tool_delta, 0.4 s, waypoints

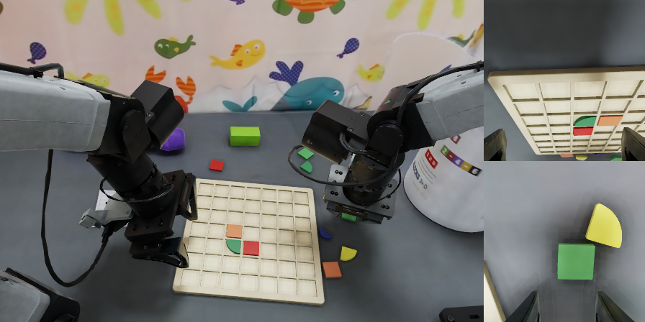R 215 490 378, 9 97 23, 95 -1 -31, 37. L -55 462 300, 41 91 -2, 8 -1 100, 79. Camera 521, 5 70 71, 100 -6 0

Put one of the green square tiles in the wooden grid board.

R508503498499503501499 L507494503501501498501
